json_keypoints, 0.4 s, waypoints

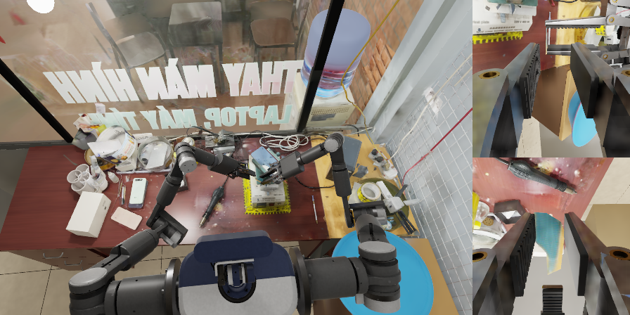R 450 -152 305, 0 71 -70, -100 -1 0, 23. L 448 -89 362, -1 -71 -71, 0 -71 71, 24. Camera -91 -10 1426, 51 -2 -86, -9 -100 -3
{"right": {"points": [450.6, -237.3, 389.4, 471.4, -152.0, 304.9, 428.8, -152.3, 304.8]}, "left": {"points": [449.0, -3.9, 446.4, 448.0, -104.4, 377.2, 447.8, -73.1, 345.9]}}

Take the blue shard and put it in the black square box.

{"right": {"points": [450.5, -237.2, 389.3, 469.3, -151.9, 304.8, 430.7, -152.2, 304.7]}, "left": {"points": [445.7, -35.5, 413.0, 444.7, -136.5, 344.2, 444.8, -103.3, 311.3]}}
